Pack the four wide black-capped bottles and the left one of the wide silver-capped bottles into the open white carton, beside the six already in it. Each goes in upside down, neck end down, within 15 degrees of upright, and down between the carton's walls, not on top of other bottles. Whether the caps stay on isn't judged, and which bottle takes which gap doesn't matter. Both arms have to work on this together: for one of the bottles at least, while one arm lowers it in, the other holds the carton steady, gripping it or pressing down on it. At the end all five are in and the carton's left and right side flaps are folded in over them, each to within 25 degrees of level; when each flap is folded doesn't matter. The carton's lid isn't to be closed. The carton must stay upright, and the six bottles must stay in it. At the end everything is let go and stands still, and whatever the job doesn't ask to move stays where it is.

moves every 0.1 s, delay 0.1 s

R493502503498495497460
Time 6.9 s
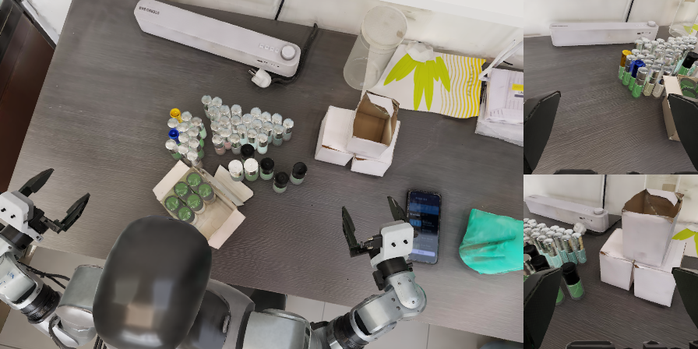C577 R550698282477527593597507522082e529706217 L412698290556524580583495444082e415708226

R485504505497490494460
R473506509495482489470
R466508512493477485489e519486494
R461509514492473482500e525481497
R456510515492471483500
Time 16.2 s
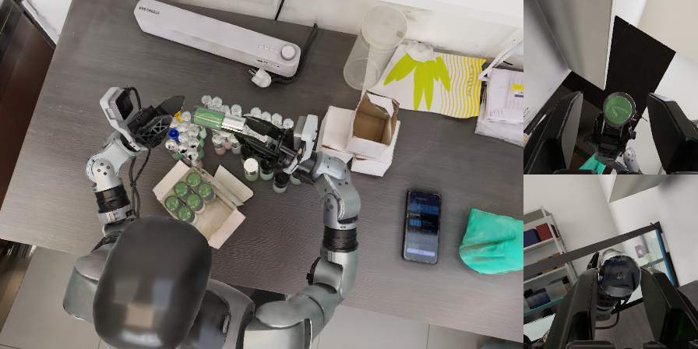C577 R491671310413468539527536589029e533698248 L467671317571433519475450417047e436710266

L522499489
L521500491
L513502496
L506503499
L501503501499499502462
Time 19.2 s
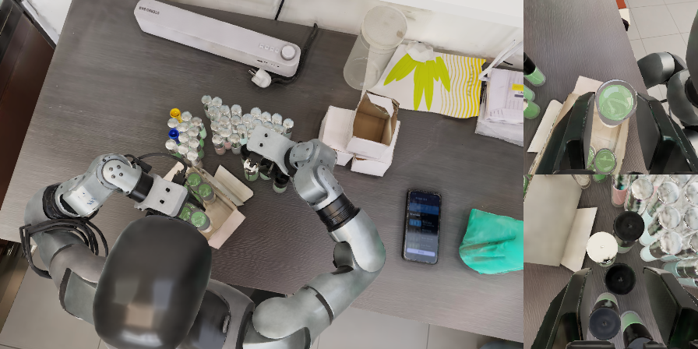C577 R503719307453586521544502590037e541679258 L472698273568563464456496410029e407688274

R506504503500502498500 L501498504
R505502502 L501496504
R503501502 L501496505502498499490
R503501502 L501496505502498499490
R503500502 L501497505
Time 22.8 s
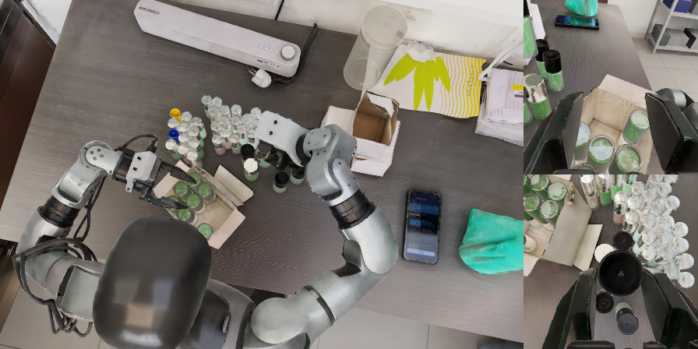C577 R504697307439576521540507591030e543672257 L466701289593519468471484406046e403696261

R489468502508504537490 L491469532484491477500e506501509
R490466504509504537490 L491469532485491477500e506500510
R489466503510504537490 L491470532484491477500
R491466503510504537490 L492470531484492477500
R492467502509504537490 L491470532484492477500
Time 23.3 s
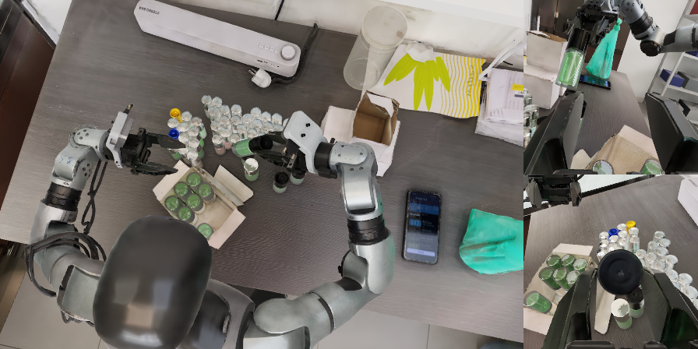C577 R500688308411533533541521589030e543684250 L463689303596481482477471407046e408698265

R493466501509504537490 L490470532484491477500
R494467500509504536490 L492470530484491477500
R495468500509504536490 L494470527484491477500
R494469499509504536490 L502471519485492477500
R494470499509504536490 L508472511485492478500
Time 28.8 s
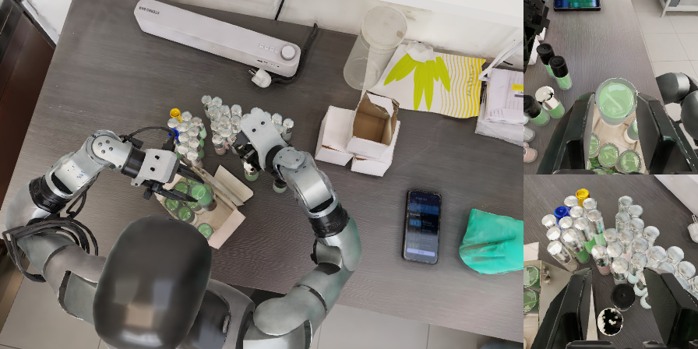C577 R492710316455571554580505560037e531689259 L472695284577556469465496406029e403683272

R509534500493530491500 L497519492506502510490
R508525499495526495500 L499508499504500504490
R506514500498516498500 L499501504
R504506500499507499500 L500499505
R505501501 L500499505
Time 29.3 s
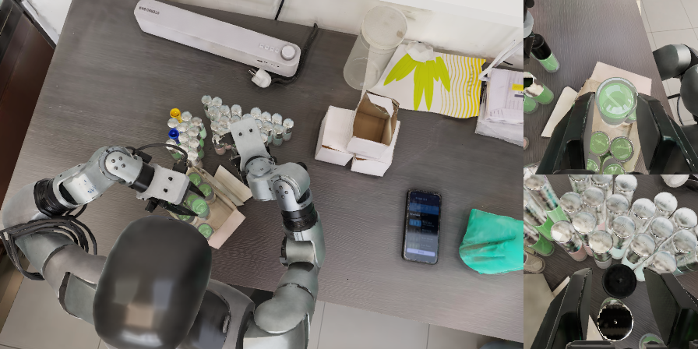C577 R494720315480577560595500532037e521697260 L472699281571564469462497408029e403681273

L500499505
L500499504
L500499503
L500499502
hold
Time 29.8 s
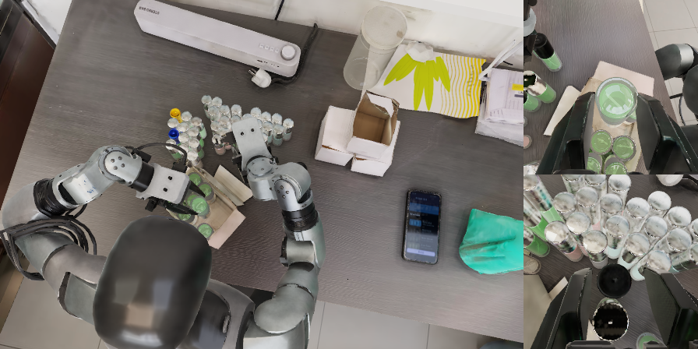C577 R494720316480578560595500532037e521697259 L472699281571564470463498407029e403682272

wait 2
R498507499 L500506501500500498490
R497513499 L500512501500500497490
R498515500 L500517501
R499513502 L501518501
R499512502e512497496 L498521498
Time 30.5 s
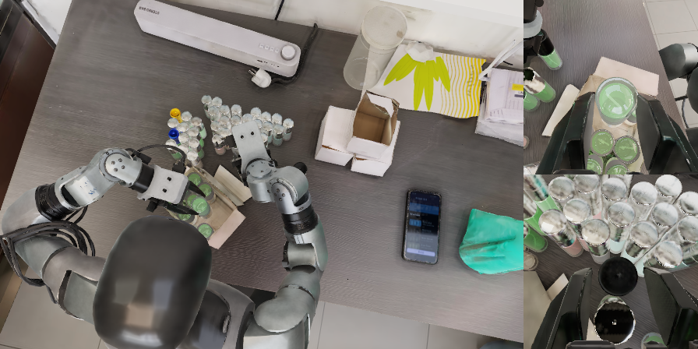C577 R494725315480578559595501531037e522698258 L472705282573562471464499407029e402684269

R500512502e512496496 L495523495
R498508500 L493523492
R496503500 L494522493
L495522493
L495522493
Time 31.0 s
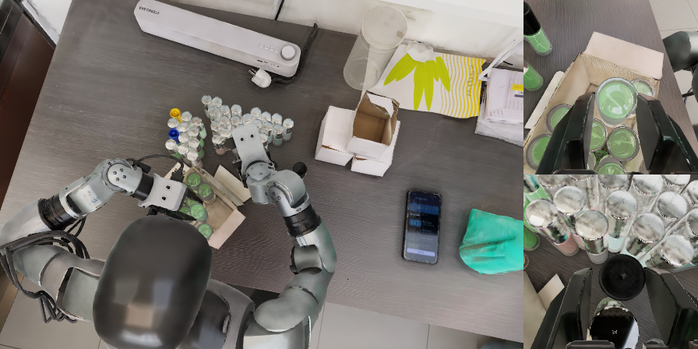C577 R494728315481578560595500531037e526697257 L468715280573562471465498406029e400687264

R499499500501500500472 L498521495
R499498500501500500472e506495501 L500519497
R499498500500500500480e506495501 L501512498
R498499500500500500481 L500506496
R498492502500500501481 L501502496499501500514
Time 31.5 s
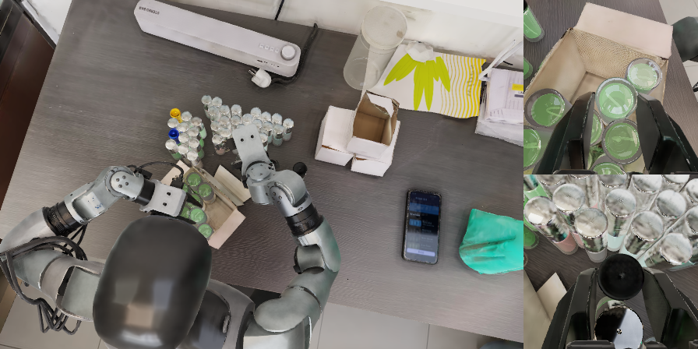C577 R494728315481578559595500531030e527696258 L468722280573562472464500407029e399689261

R499485503 L501502496499501500512
R501480504 L498490498498501499508
R500480503500499500490 L495479499
R501480501500495500490 L495468507494498493500
R500480500500492500490e515478508 L496464513490496487500
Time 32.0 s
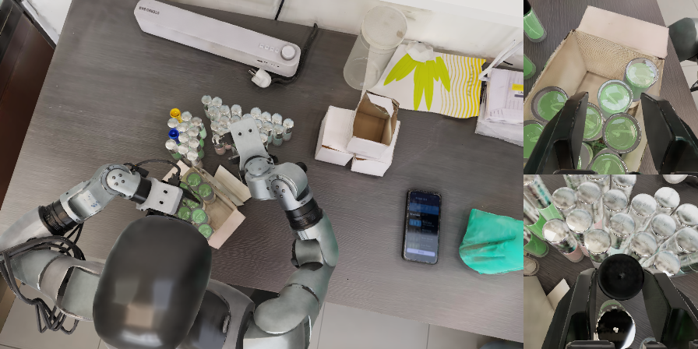C577 R493720316479578559594500534030e527692260 L466717280574561471464499407039e399688261

R501480500500490500490e519473507 L496466520487494481507
R499482499499489501490 L496469523486493479507
R496483497498488501490 L497471524486492479500
R500482498499489500490 L497471524486493479500
R502482500499492499490 L496471524486493479500
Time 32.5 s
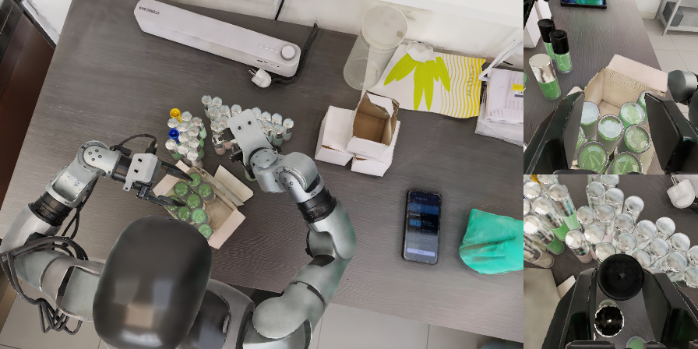C577 R492711316467577554586501551030e532683263 L464705290591531471473489404045e400690261

R505482501500495499490e511474503 L495471525486493479500
R504479501501497502490e514475499 L495471525486493479500
R503477500502499506490 L495471524485493479500
R498474497507497516490 L495471524485493479500
R501469497512496524490 L495471524485493479500
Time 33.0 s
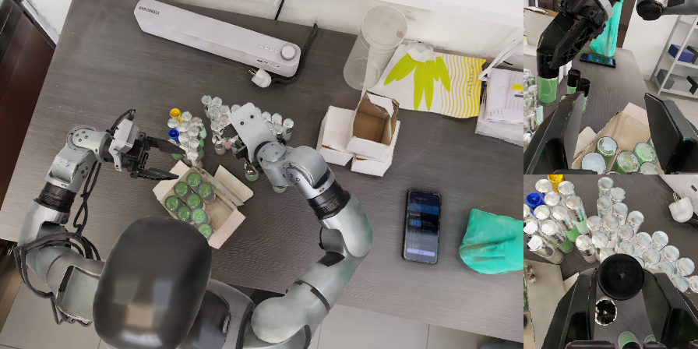C577 R493704315459575552582505557030e537677261 L463694301598496479479476405045e404694265

R503464499517496529490 L495470524486493479500
R502462501520496530490 L494471524486494478500
R502460501521496530490 L494470525486493478500
R504460501521496530490 L495471524486493479500
R506460501521496530490 L497471521486494479500
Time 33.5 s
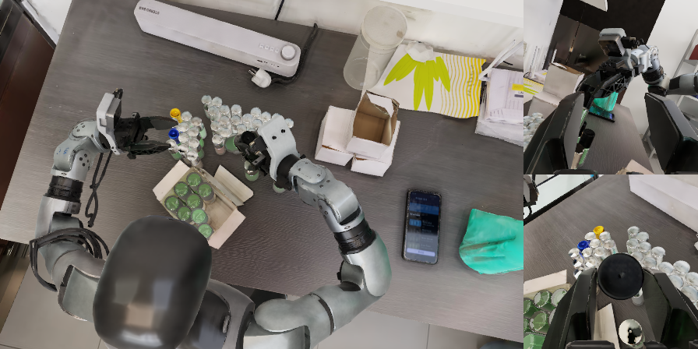C577 R493694312429536560570529565030e544685248 L461683312593463496481463409045e410698267

R507461500520496530490 L499471518486494479500
R507463499519496530490 L506472511487494478500
R509465498519497530490 L512473505488494479500
R509468497518497530490 L514477498490496482500
R510469496517497530490 L513479495492497485500
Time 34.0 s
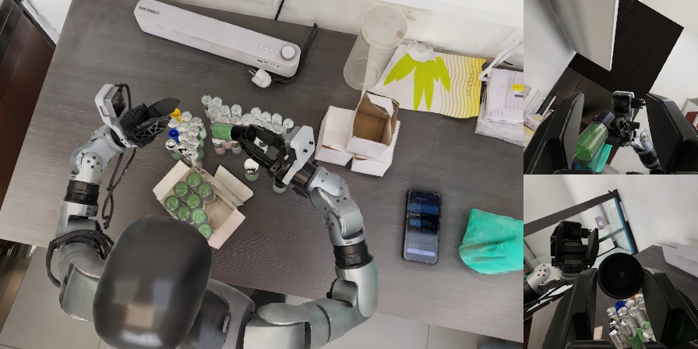C577 R493681311419483557547539579030e539696240 L464675318577438516478450416045e415703266

R509471496517497529490 L508485494497499491500
R509473495516497529490 L504490495500500496500
R499480499512498522490 L502494497
R490486502508498515490e476512510 L501496496
R489493503504499507490e484507508 L501496496
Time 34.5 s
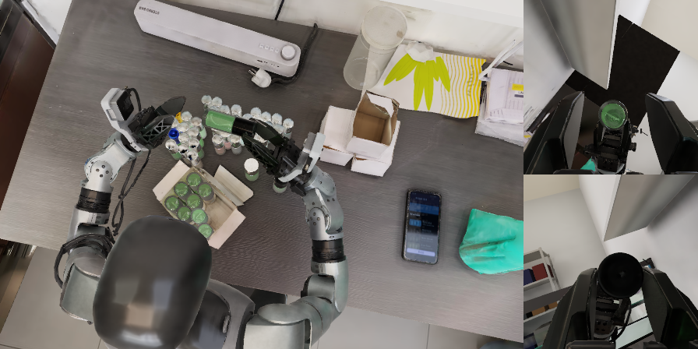C577 R493670310432442545527537589030e530703242 L466672317573434521477449417045e418706264

R495499502 L501496496
L501497497
L501498498
L501499499
hold
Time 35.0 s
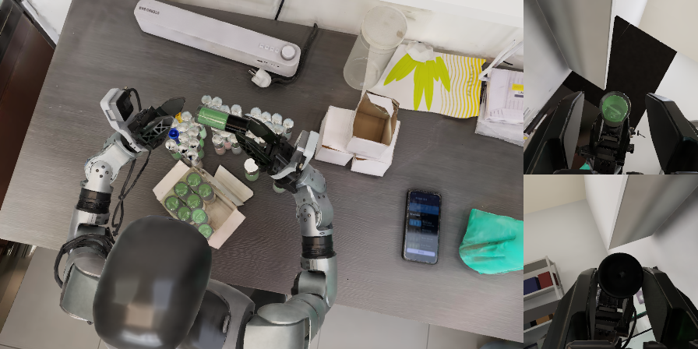C577 R492670310433440544527536589030e527705243 L466671316572433519476450417045e418706264

hold
hold
hold
hold
hold
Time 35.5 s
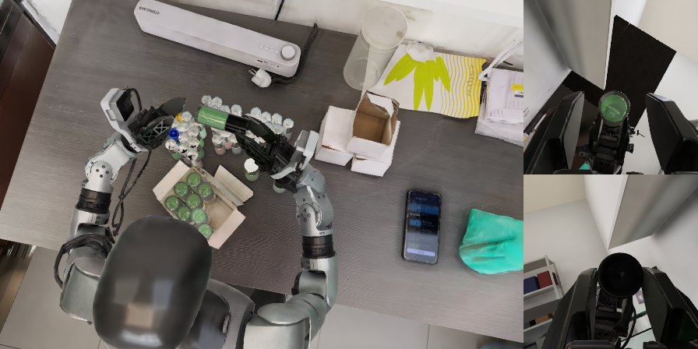C577 R491670310433440544527536589030e527704243 L466671316572433519475450417045e418707264

hold
hold
L508500498
L516499496
L520499494
L520499494
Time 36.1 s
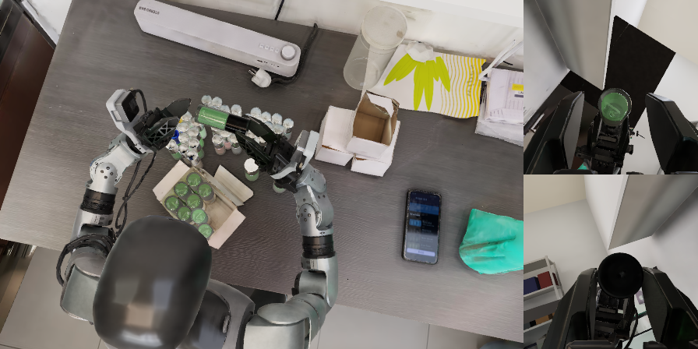C577 R492670310433440544527536589030e527704243 L470671315571433519474449418045e420707264

L518500495
L516500495
L510500496
L505500498
L501500499500500500464
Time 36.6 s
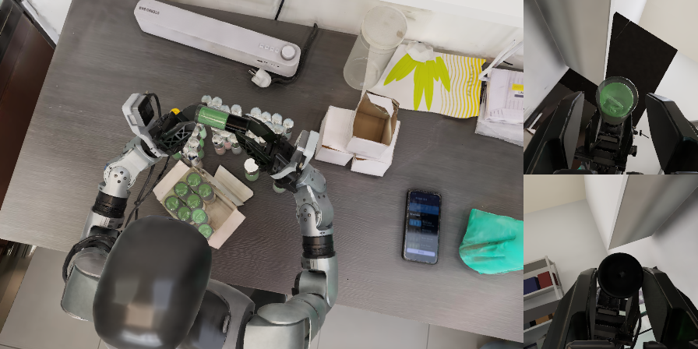C577 R492670310433440544527536589030e527704243 L476671314572433519475450417045e423709264

L500500500500500500464
L501500500500500500478
L501500500500500500482
R500500500500500500514 L501500500500500500482
R500500500499500500508 L501500500500500500482
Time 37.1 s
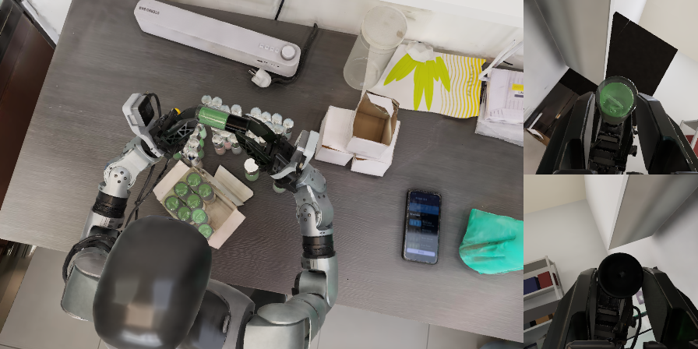C577 R492670310433440544527535590032e528704243 L476671314572433519475449418029e422708264

R513502496499500498500 L492503499503501505490
R526504493499499495500 L483506497506503509490
R529511494497498485500 L486511489512505516490
R524519498495497477500 L495515482515507521490
R520523500493496471500 L503518477517509525490
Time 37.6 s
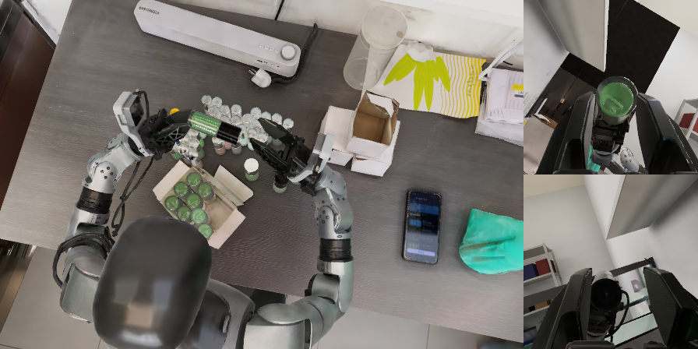C577 R500673308423453543530533589037e535699242 L472674311584446507479455413029e416704265

R517526502493496469500 L506519475518510526490
R517528502492496468500 L506518474518510526490
R517530502492497468500 L505518475518510526490
R519531501492497468500 L505518475518510526490
R519532501492497468500 L505519476518510526490
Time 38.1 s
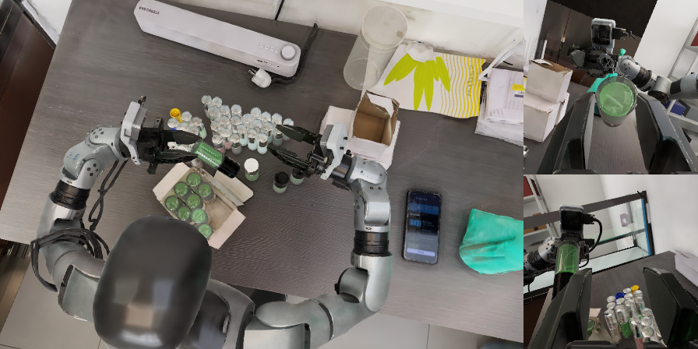C577 R507683309408500538537524590037e545686244 L474682300597486483479471406029e408696268

R520534500492498468500 L504520476518510527490
R520536499492498467500 L504520476518509527490
R520538498493498467500 L504520476518509526490e497483509
R521538498493497467500 L503520477518509526490e500484511
R521540497493498467500 L502523478518509526490
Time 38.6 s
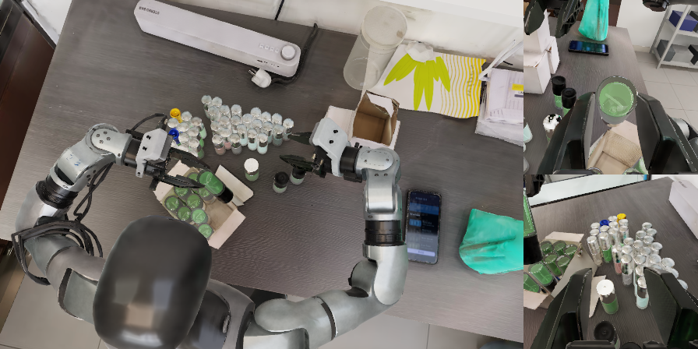C577 R513697308417547530540513591037e547678247 L476689289590531469471488405029e405687272

R521541496493498466500 L501526479518508527490
R521542495494498467500 L500528481514506522490
R520542496494498468500 L499530484511504518490
R516539498496499474500 L498520492506501510490
R512535500497500481500 L499509499503500504490
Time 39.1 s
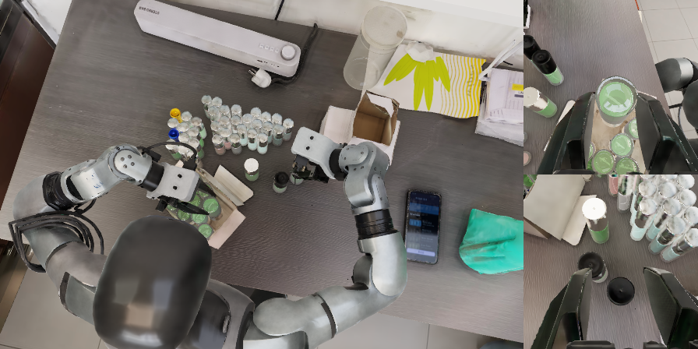C577 R519715305446582519537504593037e547675250 L477699280571563469462497407029e407682277

R508521501499500490500 L500501503
R507509503500501495500 L500500504
R506501504501502497500 L500499504
R505499504501502498500 L500499504
R504498504 L500499504
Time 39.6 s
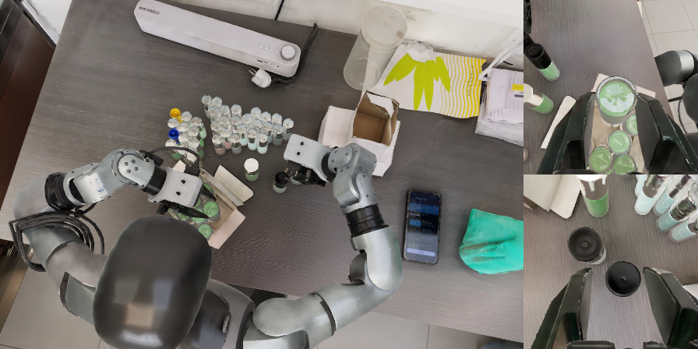C577 R520720304453587516536503593037e546676251 L477700280571564469462497407029e407682277

R504498504 L500499503
R503498503 L500499502
R502498503
R501499502
hold
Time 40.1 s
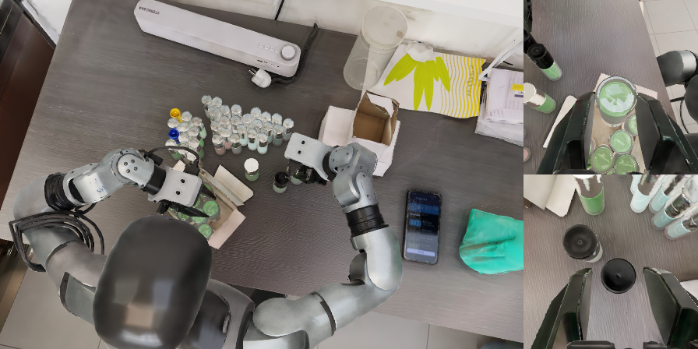C577 R521720305454587517537501593037e546676251 L477699280571564470463498407029e406682276

hold
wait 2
R501504499 L499507499501500498490
R502509499 L499514499501500496490
R502514498 L500520499501500496490
R502516498 L502521498502501497490
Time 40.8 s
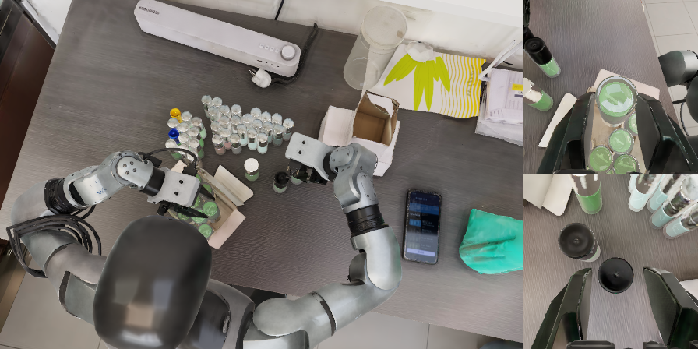C577 R521722306454587518538501593037e546677251 L476704280574561471464498407029e405685273

R502517498 L502525495
R501518498 L502527492
R501513497 L502528491
R501507497 L502528491
R501504497 L502526493
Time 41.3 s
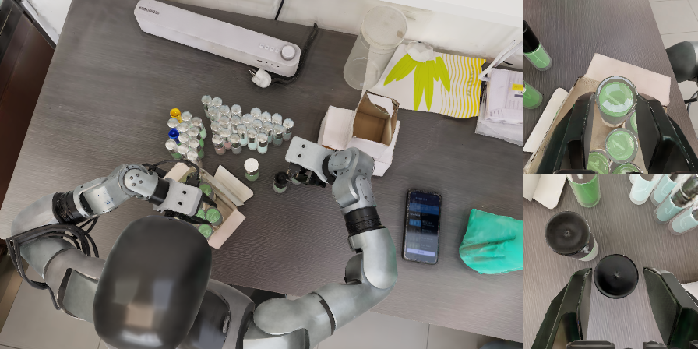C577 R521727306453586519538500593037e545679251 L476716278574561472465499406029e403689268

R501503497 L501524495
R501503497499500500472 L501514496
R501502497499500500472 L501506496
R501502497499500500481 L502502496499501500514
R501502498499500500481 L501502496499501500512
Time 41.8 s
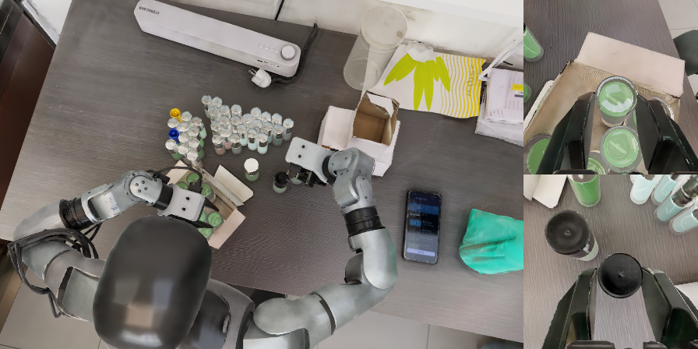C577 R521727306453587519537500593030e545679251 L476722277574562472464500407031e403691266

R500488498499500500481 L498489498499501499508
R500474498 L494477501
R498454499 L492466509493498492500
R495440502 L491463516488495485500
R493436502502500506490 L490464524485493479508
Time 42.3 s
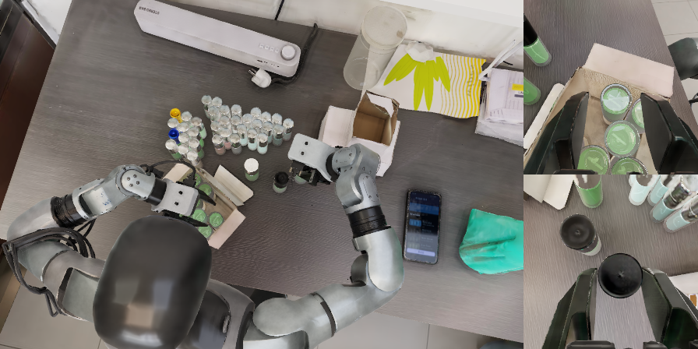C577 R523715305455588518538500593030e547674250 L474714280578555471467497406039e402689266

R490439501502501511490 L491465528486493477508
R485451502504502521490 L491466529486492477500
R480462503506503529490 L491467529485492477500
R478468504507504533490e504505490 L490468528484492477500
R477468505508504534490e503507490 L489468529484492477500
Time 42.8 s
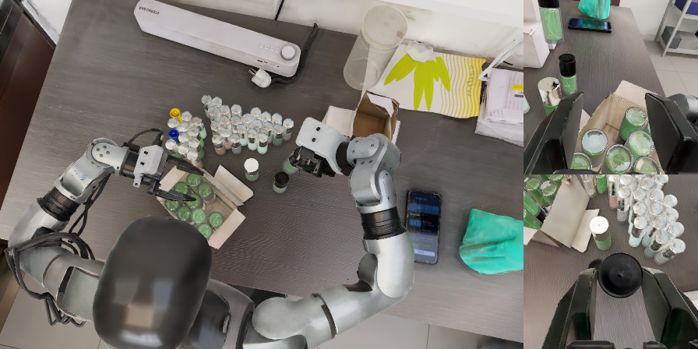C577 R518697305433570523541509591030e548671249 L470701293594519473476485404046e402692264

R476467505508503535490 L488467529485492477500
R477468505508503536490 L488467529485492476500
R477466505509504535490 L488468529484493476500
R479465505510504535490 L488468529484493477500
R479464504510504535490 L488468529484493477500
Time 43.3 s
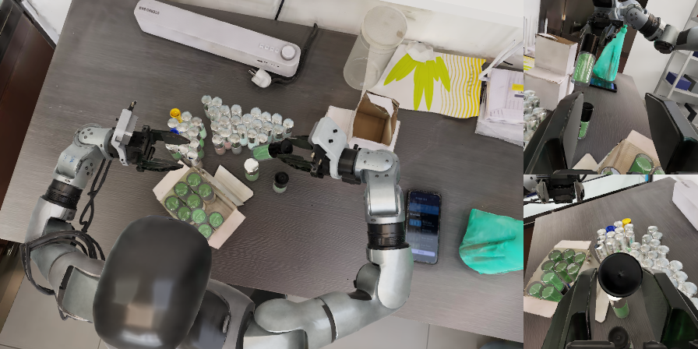C577 R509689307410528534541524588030e548679245 L465689306597481485480471406046e406696266

R479463504510504535490 L488468528484493477500
R481464503510504534490 L490468526484493477500
R482464502510504534490 L492469524485493477500
R482465502509504534490 L500470515485493476500
R482466501509504534490 L507471509485493477500
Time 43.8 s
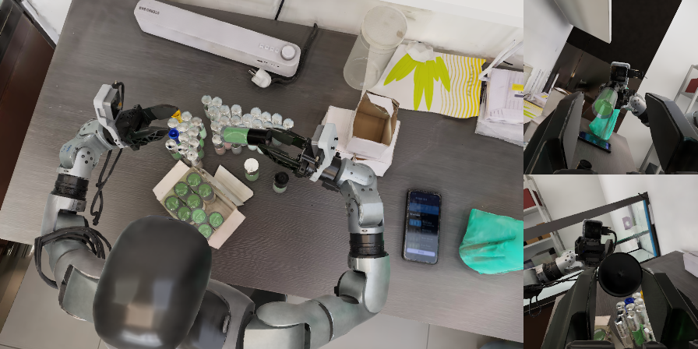C577 R499678308412477542533535588030e542691243 L462678317585449507480456412046e412699268

R478472503508503525490 L512474500488495480500
R475479504506502516490 L514477496491497483500
R482488502504500508490 L509484495496498490500
R490492499503499503490e491506504 L504490495499500495500e508507497
R496494498 L501494496e505503499
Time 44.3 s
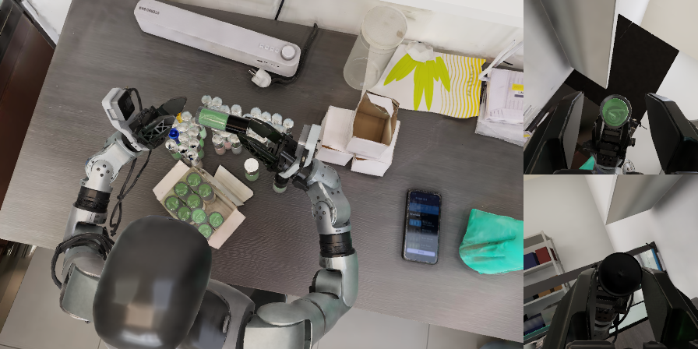C577 R492673310422455544528537589030e534699244 L466672317572433520477449417046e417706265

R497494498 L502497496
R497494497 L502498496
R497495497 L503497496
R497495497 L502498497
R499496499 L502499498
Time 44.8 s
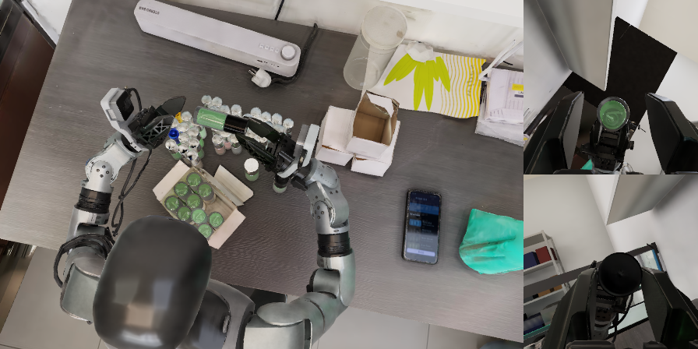C577 R491672310422455543528536589030e533700244 L467671317572433520476450417046e418706264

R499497499
hold
hold
hold
L509501496
L518502492
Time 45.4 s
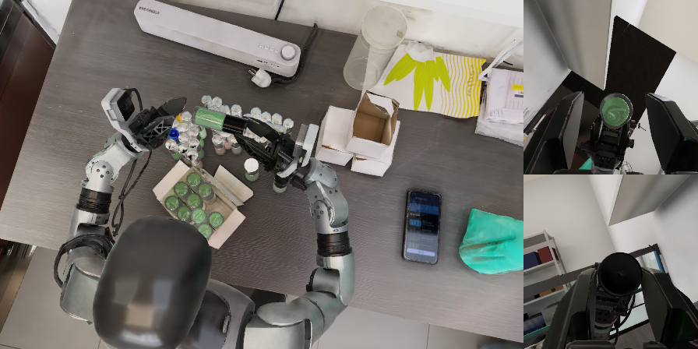C577 R491671310422454542527535589030e533700244 L468671316572433519474449418046e419707264

L522502491
L521503493
L512502496
L505502499
L500502500500499501463
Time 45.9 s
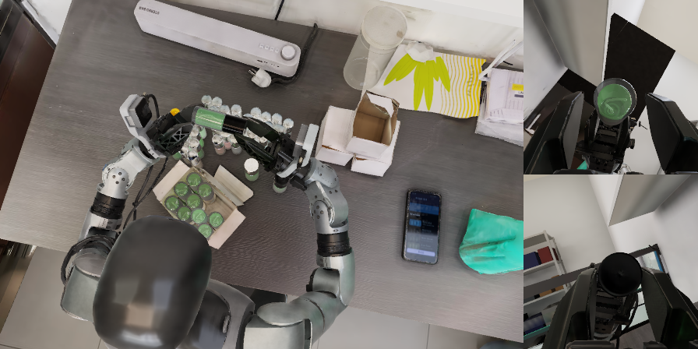C577 R491671310422454542527535590030e533700244 L474671313571432518474450417046e422709263

L499502501500499501463
L499502501500500501478
L499502500500500501482
R501501501499500500514 L500502500500500501482
R502501501499500500508 L500502500500500501482
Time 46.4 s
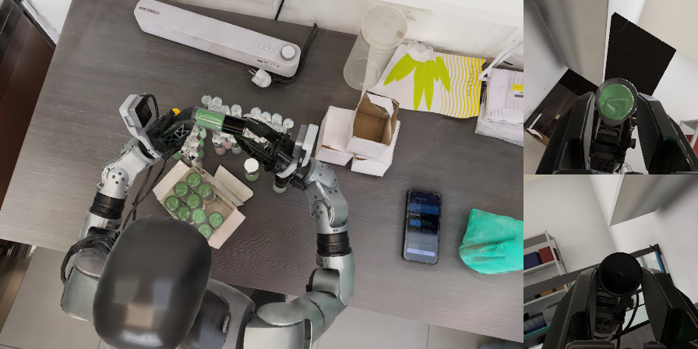C577 R491671310422454542527535590032e534699244 L474671313572433519475450417029e421708263

R514503497499500497500 L491505500503501505490
R527506493499499494500 L483507500505503508490
R527515493497498484500 L487511494511505516490
R520522495495497475500 L496513487514507521490
R515527497493496469500 L503515482517509525490
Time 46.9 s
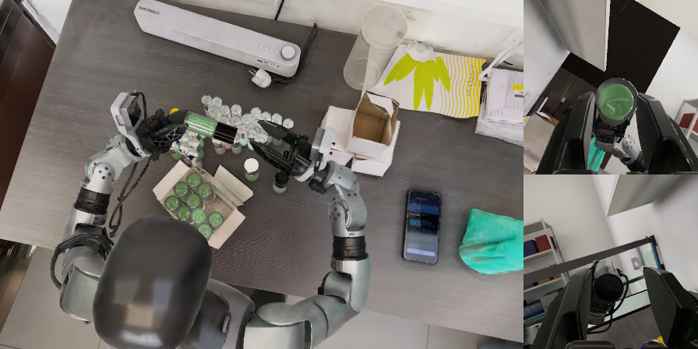C577 R500674308415468541531532589037e540694242 L470675311584446507479455413029e415704265

R513529498493496467500 L506517481517510525490
R513533498492496467500 L507517480518510525490
R513534498492496466500 L507517480518510525490
R514536497493497466500 L506517480518510526490
R515538496493497466500 L506517481518510526490
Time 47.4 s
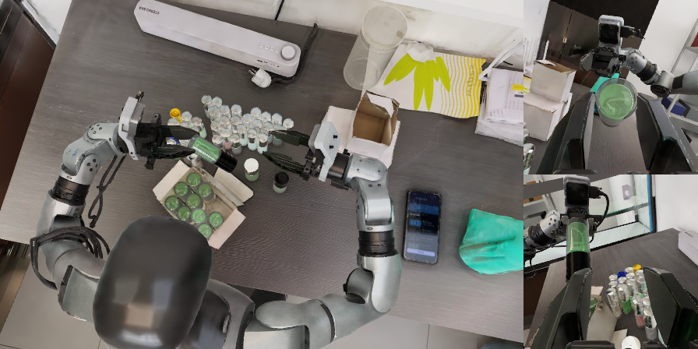C577 R505686306408517535538521590037e547682244 L473682303597485483479471407029e408695269

R515540495493497466500 L505518482518510526490
R514540493493497465500 L505518482518509526490
R514544491493497465500 L504519482518509526490e499485509
R515546491493497465500 L504519482518509526490e501485511
R515547491494498466500 L503521483518509526490
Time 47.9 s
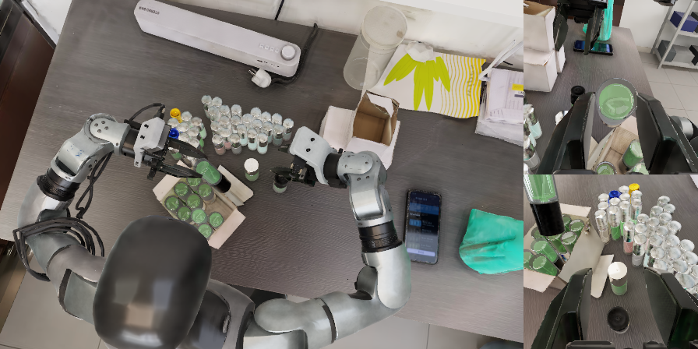C577 R508702302426563524538510592037e549675246 L475689294590531470472488405029e406686274

R516547492495498466500 L502524483518508526490
R514543494496499473500 L502527485515506522490
R511538498498500480500 L501528487512505518490
R508524501499501489500e496511504 L500519494507502510490
R507510502500502494500e497507502 L500508500504500504490
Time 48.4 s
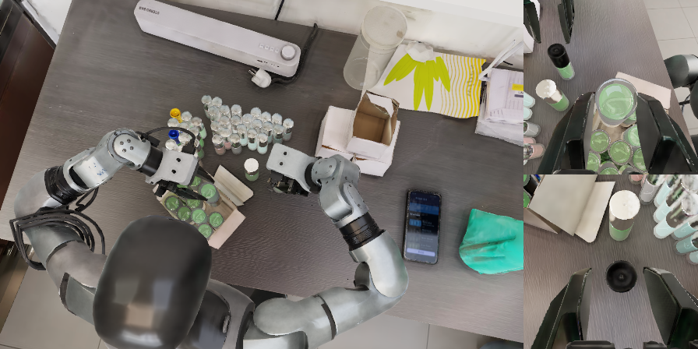C577 R511719299451585517536502593037e547675248 L476699286571563469463496407029e407681278

R508502504501502496500 L500500504
R507499504501502497500 L500498504
R507499504501502498500 L501498504
R506499503 L501498505
R504499503 L501498504
